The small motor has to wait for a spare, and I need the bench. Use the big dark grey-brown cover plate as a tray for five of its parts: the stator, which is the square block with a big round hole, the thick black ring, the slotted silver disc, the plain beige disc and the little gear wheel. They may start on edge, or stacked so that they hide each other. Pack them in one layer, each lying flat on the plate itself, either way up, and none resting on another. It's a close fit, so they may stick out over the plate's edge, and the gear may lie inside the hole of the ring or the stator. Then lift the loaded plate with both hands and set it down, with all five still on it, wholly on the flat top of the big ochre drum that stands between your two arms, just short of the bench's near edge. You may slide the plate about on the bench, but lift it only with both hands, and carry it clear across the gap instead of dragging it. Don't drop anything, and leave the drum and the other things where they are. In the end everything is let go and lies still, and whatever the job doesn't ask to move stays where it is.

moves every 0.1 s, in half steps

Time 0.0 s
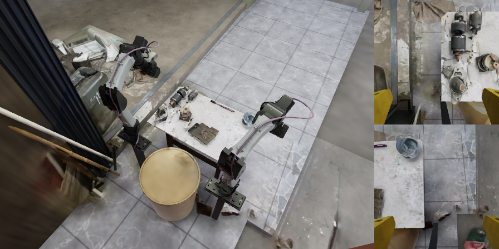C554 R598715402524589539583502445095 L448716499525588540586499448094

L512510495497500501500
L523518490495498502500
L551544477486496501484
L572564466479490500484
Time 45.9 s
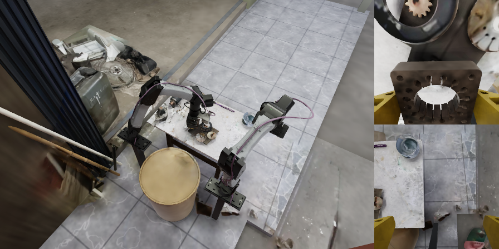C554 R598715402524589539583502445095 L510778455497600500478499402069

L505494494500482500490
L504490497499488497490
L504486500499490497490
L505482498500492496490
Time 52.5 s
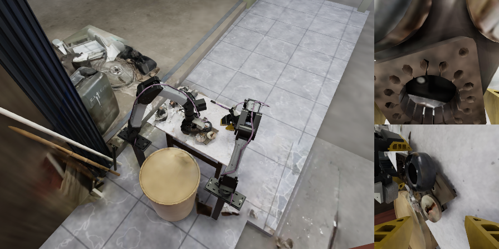C554 R556775447426567506567574502056 L508792455509599494460499408094

L513502500503498495500
L510500498
L505500498
L504500497
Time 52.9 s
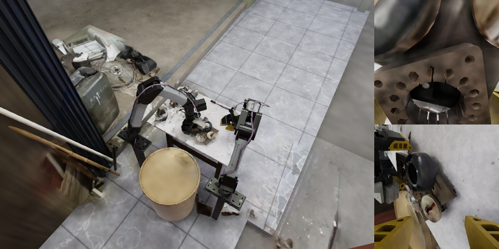C554 R556775447426567506567574502056 L509792455511599495460500408094

L502500496
L509500496
L518500496
L525498495
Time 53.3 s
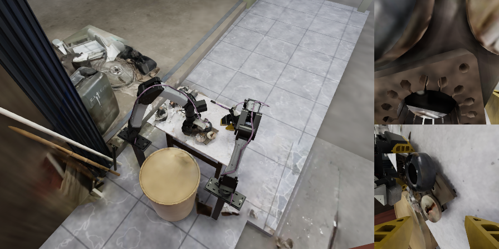C554 R556775447426567506567574502056 L510793454510599495460499408094

L532492499
L524490501
L513490500
L512490502
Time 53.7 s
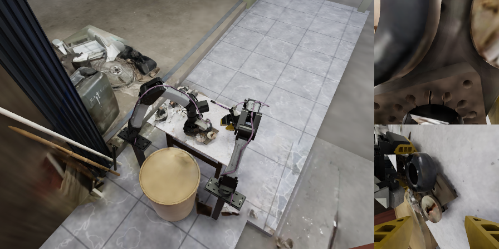C554 R556775447426567506567574503056 L511793453510599495461499408094

L512490502
L512490502
L512490502
L512492502502498496495
L511492501500500496495
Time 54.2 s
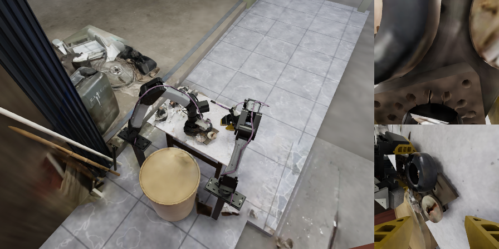C554 R556775447426567506567574503056 L512793453509599495461499408094

L508494502500500496491
L508492502500500496491
L506492501499500497478
L505492503501500498478
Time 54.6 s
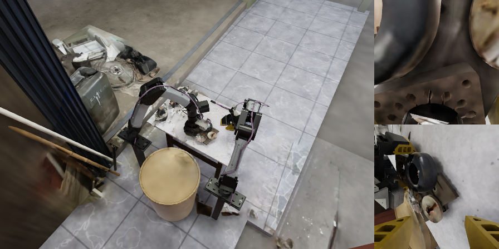C554 R556775447426567506567574503056 L512793453509599495461499408093

R496512500 L506492501505500496478
R492524498 L506492501508500493490
R486544497 L504492502512500490490
R479560493 L503490504515500490490
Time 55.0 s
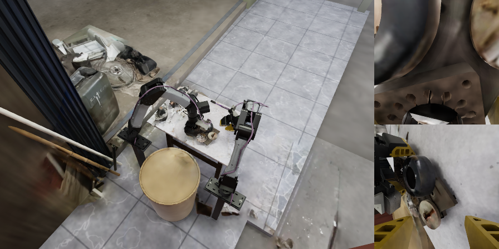C554 R555778447426567506568573504056 L513793452511599496461501408093

R480558494 L497490505515498488490
R485546499 L497488505517498489490
R493524501 L497490505514498491490
R496512500 L496492507510500494490
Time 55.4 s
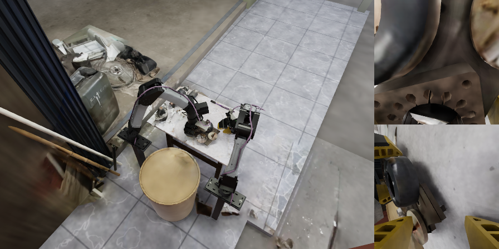C554 R553785447427568506568573504056 L513793452514599500461506408093

R496506495 L497492510507500495490
R495506493 L495492509507500495490
R495504493 L495492509507500495490
R495504493 L497492510506500497490
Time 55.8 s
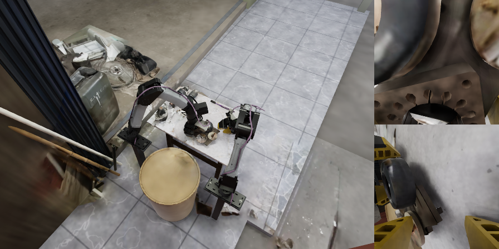C554 R553785447427568506568573504056 L513793452516599502461508408093

R495502493 L498494508
R496500495 L499494506
R496498498 L499494506
R497496501 L499494506
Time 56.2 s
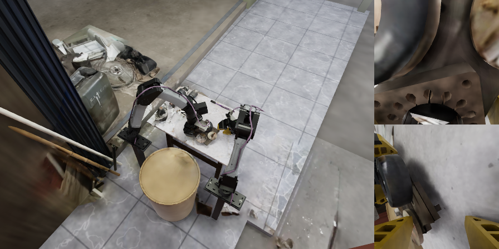C554 R552786446427568506568573502056 L513792452516599503462509408093

R497496501 L501496503
R499496502
R499496502
R499496502
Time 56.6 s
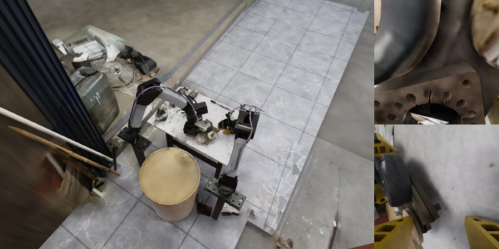C554 R552786446426567506568574502056 L512792453516599504462510408093

R499496502
hold
R492500503 L500498500
R485504503503498499500
R476504503
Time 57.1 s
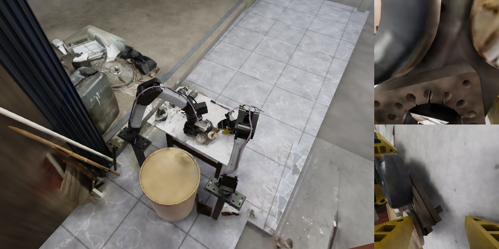C554 R551786446426567505567574502055 L512792453516599504462510408093

R472502506
R474500507
R477500506
R486500506
